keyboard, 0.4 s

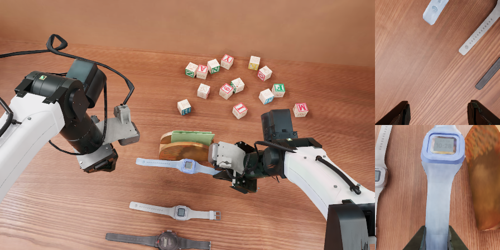R 89 720 286, -67 73 14, 12 -7 99, 16. L -163 640 281, 16 99 -1, 48 -9 -87, 43. Camera 805, 2 87 50, 100 -2 0

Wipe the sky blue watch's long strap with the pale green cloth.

R> d1 f9 w4 k1 x16 L> a12 s7 q2 j1 x1
